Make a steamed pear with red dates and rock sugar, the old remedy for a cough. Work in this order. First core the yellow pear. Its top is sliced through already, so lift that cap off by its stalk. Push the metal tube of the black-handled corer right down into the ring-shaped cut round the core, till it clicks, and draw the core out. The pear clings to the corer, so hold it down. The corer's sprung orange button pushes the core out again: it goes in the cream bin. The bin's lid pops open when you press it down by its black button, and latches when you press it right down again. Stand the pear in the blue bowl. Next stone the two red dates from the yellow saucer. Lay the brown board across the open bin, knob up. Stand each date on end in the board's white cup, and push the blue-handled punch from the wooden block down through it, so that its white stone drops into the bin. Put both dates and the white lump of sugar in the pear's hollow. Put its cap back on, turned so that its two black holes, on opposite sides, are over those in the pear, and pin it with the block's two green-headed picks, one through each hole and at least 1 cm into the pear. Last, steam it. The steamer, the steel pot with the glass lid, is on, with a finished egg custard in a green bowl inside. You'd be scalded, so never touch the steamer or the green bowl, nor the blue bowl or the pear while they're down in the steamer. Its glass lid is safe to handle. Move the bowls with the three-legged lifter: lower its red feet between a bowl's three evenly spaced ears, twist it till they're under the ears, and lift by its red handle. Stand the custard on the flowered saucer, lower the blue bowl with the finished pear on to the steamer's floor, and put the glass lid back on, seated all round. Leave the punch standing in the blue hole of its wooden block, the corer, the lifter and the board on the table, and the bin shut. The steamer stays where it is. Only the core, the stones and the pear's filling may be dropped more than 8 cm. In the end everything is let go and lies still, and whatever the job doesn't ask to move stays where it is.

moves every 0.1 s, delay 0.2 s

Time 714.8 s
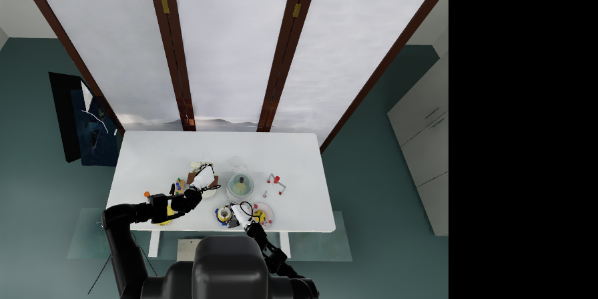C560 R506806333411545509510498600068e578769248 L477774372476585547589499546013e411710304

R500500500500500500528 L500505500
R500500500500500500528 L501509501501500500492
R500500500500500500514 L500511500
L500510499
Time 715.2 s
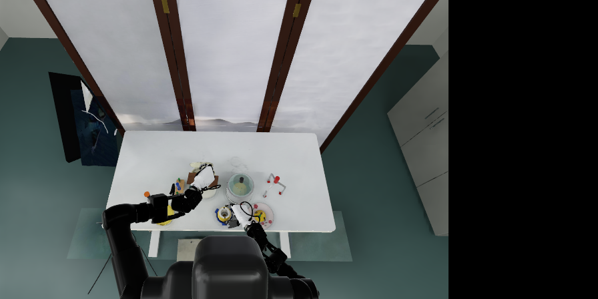C560 R506806333411545509510498600072e578769248 L478775373476585548589499546013e411710304

L500506500e504496502
L500503500e504495502
R504489501
R508477501
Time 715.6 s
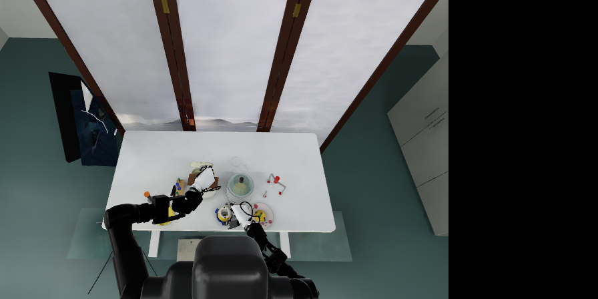C560 R506806333411545509510498600086e579768248 L478778373476584548589499546013e413711305

R510469501501496496500
R509468499502492493500
R506470502505484486500
R503474502506477479500e509491536
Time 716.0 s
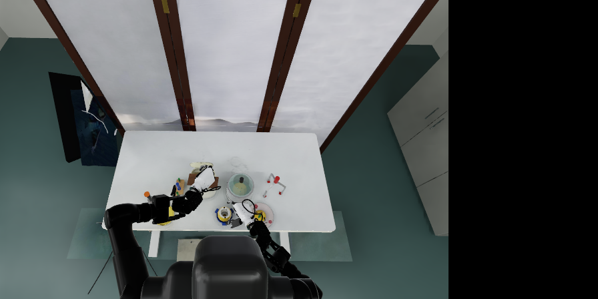C560 R508797333412548506506499600086e582767250 L478778373476584548589499546013e413710305

R502473505507474477500e505488544 Le503494501
R498473504506473478500 Le503494502
R500475506506475479500
R501476507507478481500
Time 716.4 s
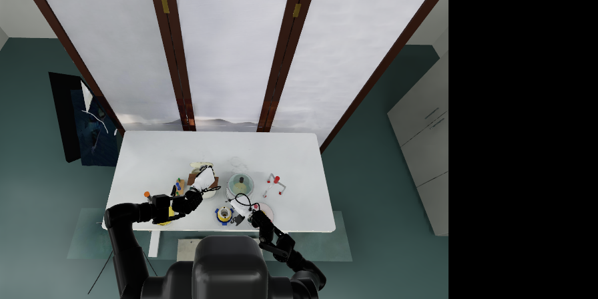C560 R509788332431571482472496596086e586762264 L478778373476584548589499546013e413710305

R501482506505485486500
R501487504504490491500e509473528
R501494502502495496500e509480516
R505495507503500498500
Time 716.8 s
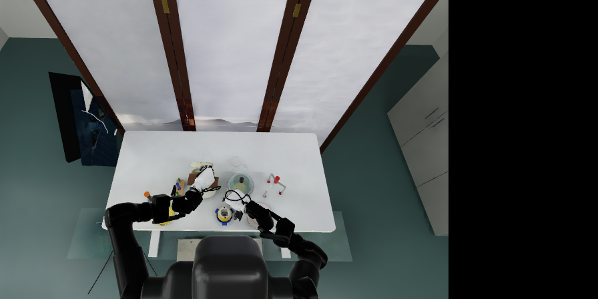C560 R508781331456585471446501584086e587754279 L478778373476584548589499546013e414709305

R502498503
hold
hold
hold
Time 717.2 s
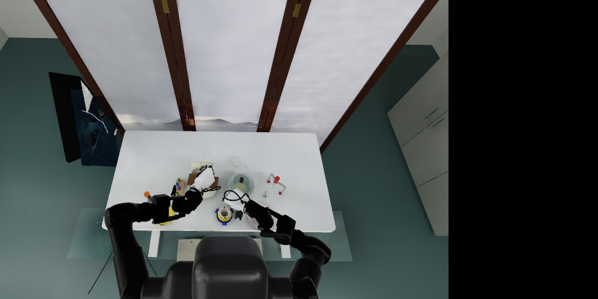C560 R509780332459587472444500583086e589750283 L478778373476584548589499546013e414709305

L500500500500500500529
L500500500500500500529
L500500500500500500517
L500500500500500500505
hold
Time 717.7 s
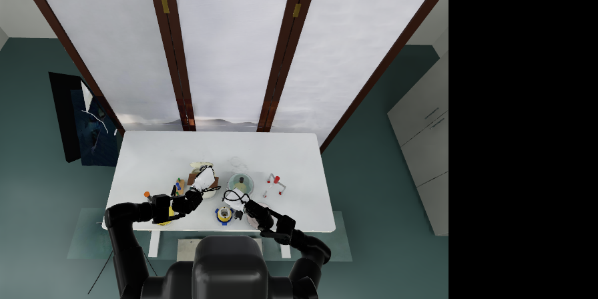C560 R509779332459587472444500583086e589750283 L478778373476584548589499546029e414709305

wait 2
L503496492
L506492485
L494494478495499497500
L479498474491499495500
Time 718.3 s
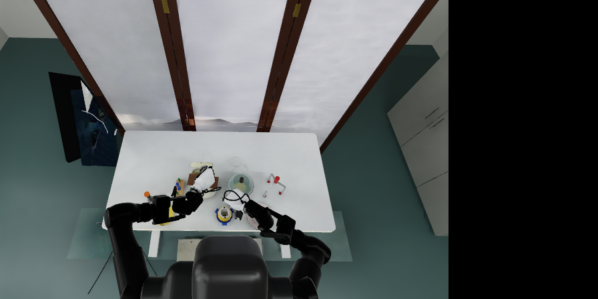C560 R509779332459587472444500583086e589750283 L478777371476584548589499546029e412708304

L462502470488497493500
L452504466485496491500
L447511466483496491500
L447516467483495491500
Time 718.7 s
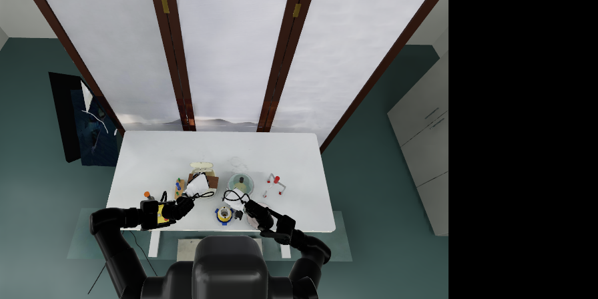C560 R509779332459587472444500583086e589750283 L472777361481591538588498547029e404705300

L449524467483495491500
L451530468482495490500
L453536470482495491500
L455538472483495492500
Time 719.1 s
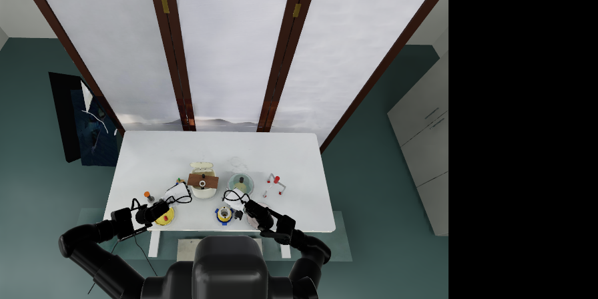C560 R509779332459587472444500583086e589750283 L451785344496599510585498552029e387702283

L461535474485496493500
L465531478487496493500
L476523484491497495500
L483516489494498498500
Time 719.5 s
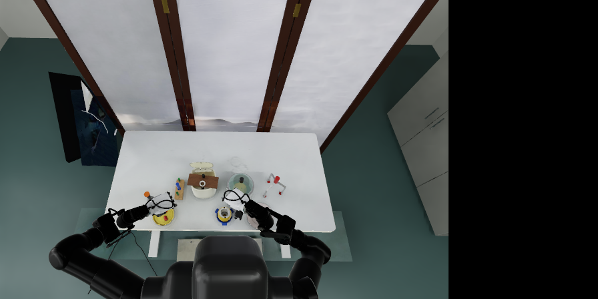C560 R509779332459587472444500583086e589750283 L435799333510599488582499557029e383704276

L493508494497500499500
L497503497
hold
hold
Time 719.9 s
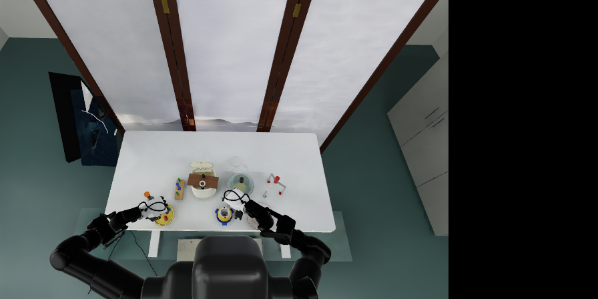C560 R509779332459587472444500583086e589750283 L429804330513597481581500559029e382706275

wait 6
L500512500
L501524500
L501527500
L502524500
L501514500
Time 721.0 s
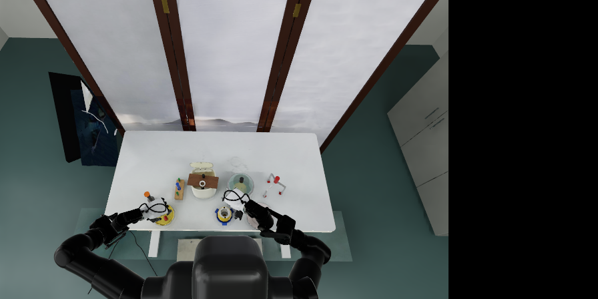C560 R509779332459587472444500583086e589750283 L429810329513597481581500558030e383709277

L501505499
hold
hold
R493497504502495498460 L500500501500499500466
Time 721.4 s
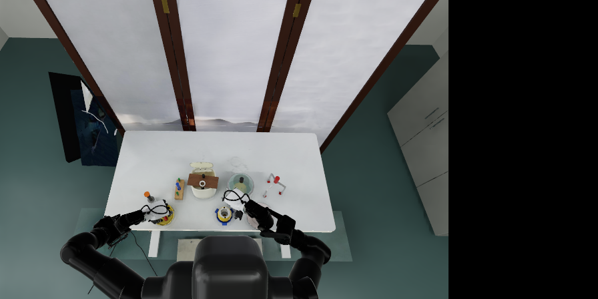C560 R509779332459587472444500583086e589749283 L429814329513597480581501558030e384712279

R487494507505489497460 L500500501500499500466
R476488512510481495460e498464532 L501500501500500500491
R470484517514476493477e493454539 L500500501500500500490
R469475524517473493492 L500500501500500500490
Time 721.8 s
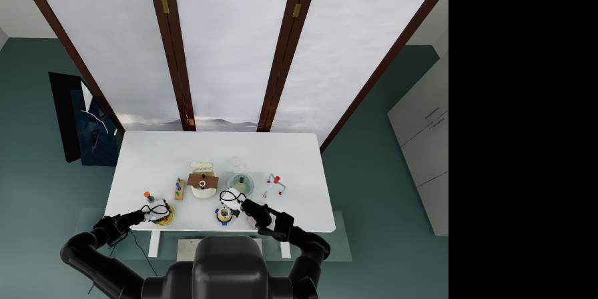C560 R504779333465589471434499575043e588745288 L429815329513597481581501559014e384712279

R466475522517472493500
R464476519516472492500 L500488502
R462477518516471492500 L500477503
R465479516515474494500 L504470505499497497490
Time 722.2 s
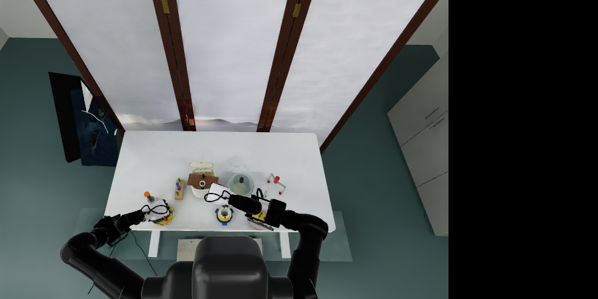C560 R491772339485597481410495542026e582728301 L429814329513597480581501558014e384712279

R469481513512478495500e470460514 L507469504498495494490
R479488508508485496500e478465509 L514473505494489487490
R485485508508490497500 L520479505490483481490
R493493502504495498500 L524483505488480478490
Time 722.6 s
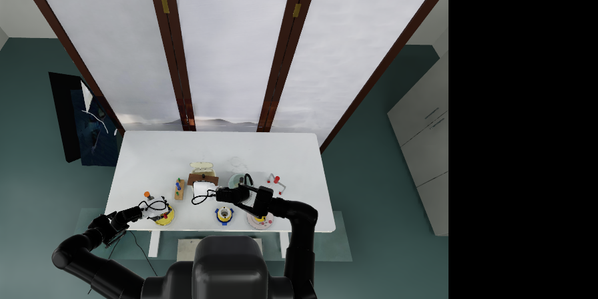C560 R478767344498600495400499508026e571714308 L432803330522595477577498563014e382707276

R497498500 L525484504488480477490
Re498487500 L526484503488480477490
Re498485500 L528484503487480477490
R500496504 L528484503487480477490
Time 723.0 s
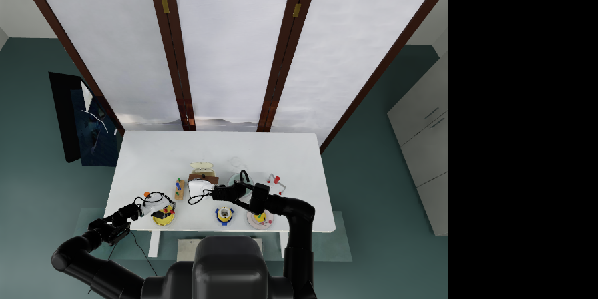C560 R476764344500600500400500502026e568709309 L442795333558578475553488584014e382709274

R501498503 L528484503487480476490
R502501501 L528484502487480476490
L528484502487480477490
Re499492500 L529484502487480477490
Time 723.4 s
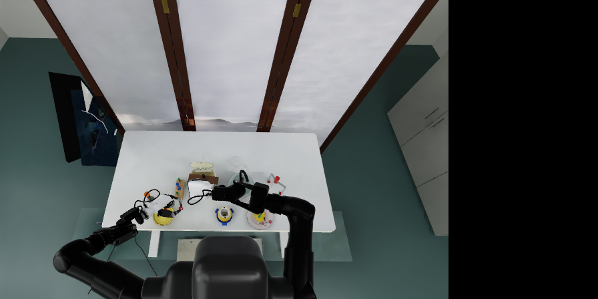C560 R475764344500600501400500501026e567706309 L453788335587548485521492598014e381713273

Re499491500 L529484502487480476490
R500497502 L530484501487480476490
L530483501487480476490
L528485501488482478490
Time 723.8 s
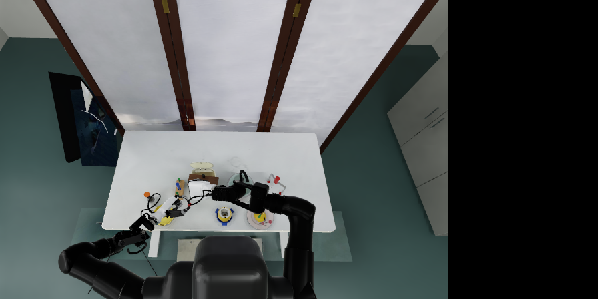C560 R475764344500600501400500502026e567704309 L464781337599514509489509599014e382720273

L525486501490485480490
L518490499493489486490e508528493
L513493497495493491490e506522491
L506497498497497495490
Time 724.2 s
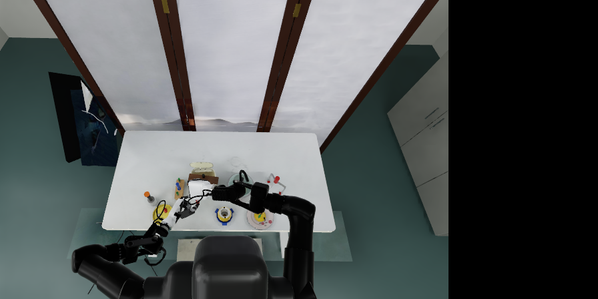C560 R475764345500600501400500502026e567704309 L474775338594489534471530591014e385730273

L502499499
hold
hold
hold
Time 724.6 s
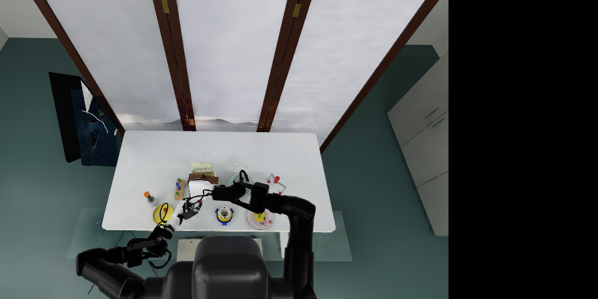C560 R476764345500600501400500502026e567704309 L477773337591484538469535589014e387735271

R499505496
R498510491
R498515486
R498517484
R499515485
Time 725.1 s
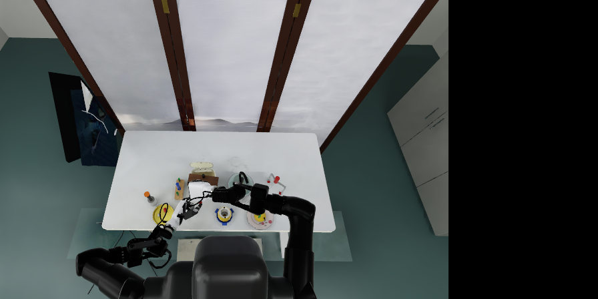C560 R475766343500600501400500502026e567705309 L477774338591484538469535589014e387735271

R499513487
R499507493
R499504496e498497500
R499501498e498496500
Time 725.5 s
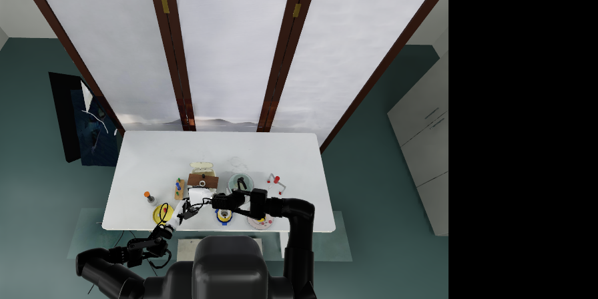C560 R475771339500600501400500502026e567707309 L477774338591484538469535589014e387735271

R498498499
R498499498
R498499498
R498499499
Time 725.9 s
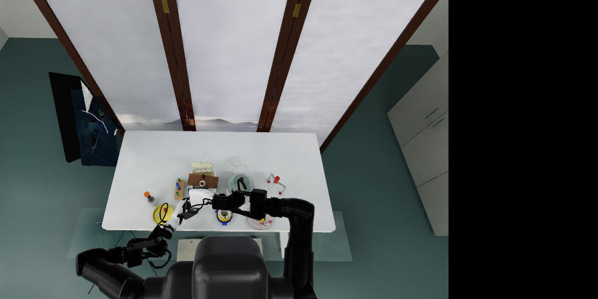C560 R475772338501600501400501502026e567706309 L477774338591484538469535589014e387735271

hold
hold
R498500499
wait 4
R500499500500500501476
R500500500500500501476
R500500499499500500489
R500500499500500500489
R500500500500500500489
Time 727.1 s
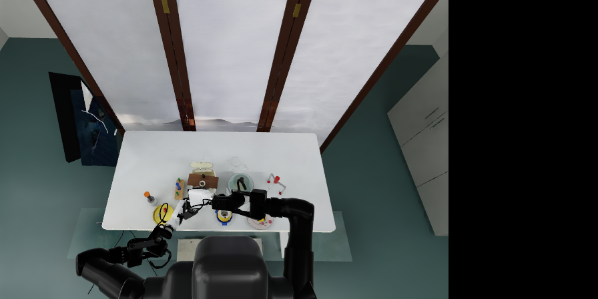C560 R475772338500600501400500502016e567706309 L476773338591484538469535589014e386735271

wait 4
L500500500500500500528
L500500500500500500528
L500500500500500500517
L500500500500500500506
hold
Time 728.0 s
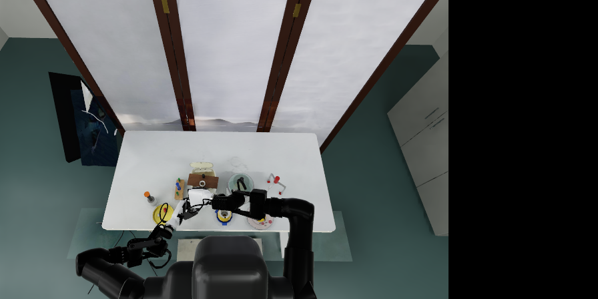C560 R475772338500600501400500502016e567706309 L476773338591484538469535589029e387735271

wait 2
L503509497
L506519495
L501520496502503505500
L495515500503506509500
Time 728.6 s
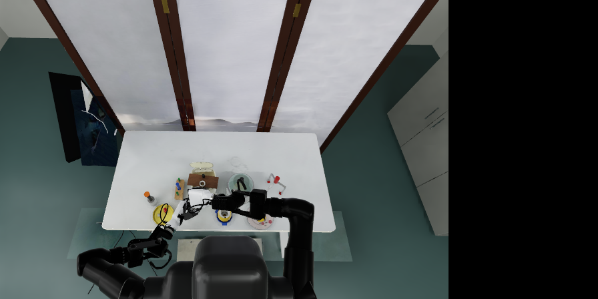C560 R475772338500600501400500502016e567706309 L477776337591484538469535589031e387735271

R501497509501500500490 L482506508506512516500
R501495518503500500490 L474501513509516522500e485465502
R501499534509502501490 L467498517511517526500e486463499
R502506544513502501490 L466498517511517526500
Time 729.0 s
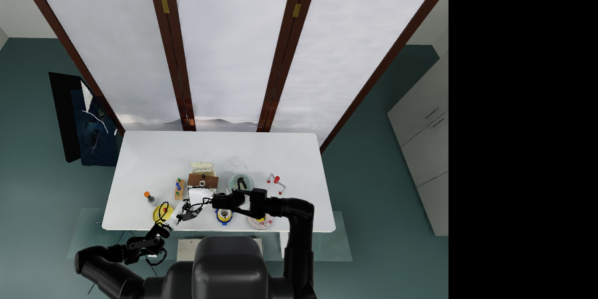C560 R475771340500600501400500502016e567707309 L474781337597499524477525594031e386731273

R503510543512503501490e488501502 L468497520511517526500
R502510538510503501490e486499502 L470499521511517526500
R498502528508501502490 L473500523511518526500
R498501519506500501490 L475501524511517526500
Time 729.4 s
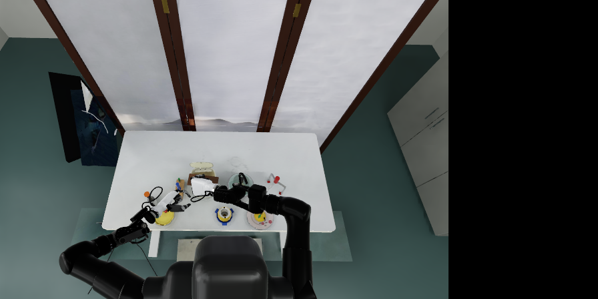C560 R476774357499598518400498505016e564707310 L461782343594534501497505600031e382718274

R500503508 L479501526511517525500
R501502501e494491500 L483502527510518525500
Re494489500 L485502529510518525500
R497495501 L487503530510518524500
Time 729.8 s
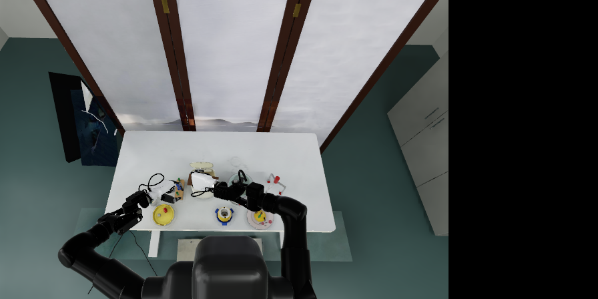C560 R476775364498597524400497505016e561708310 L451784352573567486524495597031e384712279

R498497500 L491504527509516522500
L493503524508514519500
L496502517505510513500
L498501512503507509500
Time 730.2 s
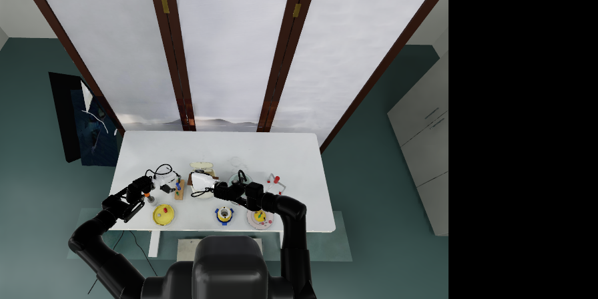C560 R476774364498597525400497505016e560705310 L445786363541589482548495587031e390709287

Re496494500 L499501505502504505500
Re496494500 L501499502
R497497500
R498499499
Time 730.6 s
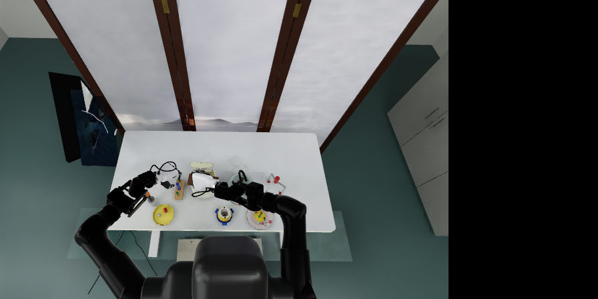C560 R477775364498597524400497505016e559704310 L444787367529594483556498583031e394709291

hold
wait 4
Re495494500
hold
R497497500
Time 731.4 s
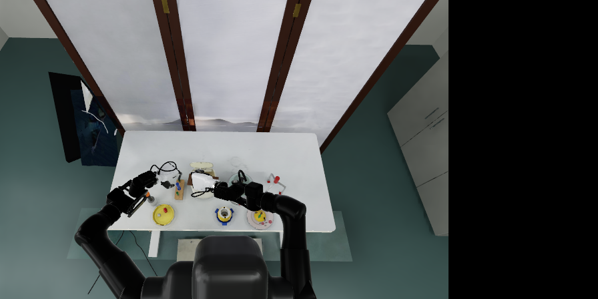C560 R476775364498597524400497505016e559704310 L444786367529594483556498583031e394709291

R498499500
hold
hold
hold
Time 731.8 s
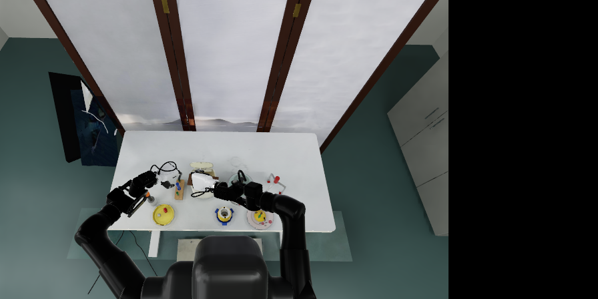C560 R476774364498597525400497505016e557702310 L444786367529594483556498583031e394709292

R500504500 L500512500
R500509500 L500524500
R500512500 L499529498
R500511499 L499526498
R501507499 L500515499
R501504500 L500505499
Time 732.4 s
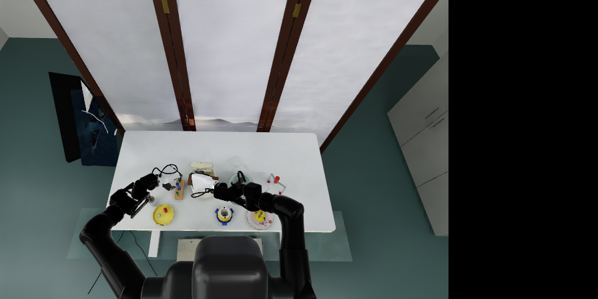C560 R476777364498597525400496505016e557704310 L444795367529594483556497583031e395713293

R501502501
hold
hold
hold
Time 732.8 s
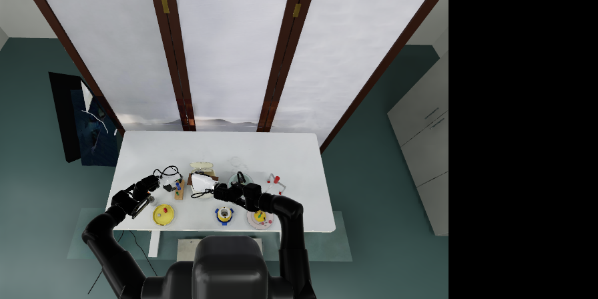C560 R476778364498597525400496505015e557705310 L444797367529594483556498583031e396714293

hold
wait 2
R500500500500500500519 L500500500500500500465
R500500500500500500519 L500500500500500500465
R500500500500500500511 L500500500500500500490
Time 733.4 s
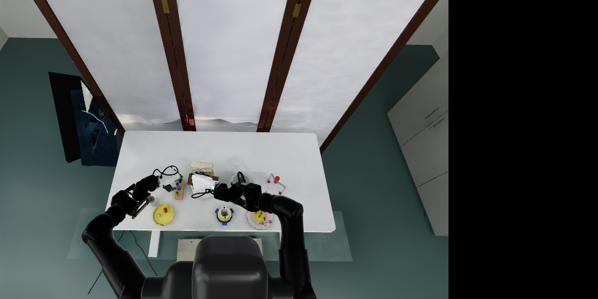C560 R476778364498597525400497505016e557705310 L444797367529594483556498583023e396714293

R500500500500500500505 L500500500500500500490
L500501500500500500490
hold
hold
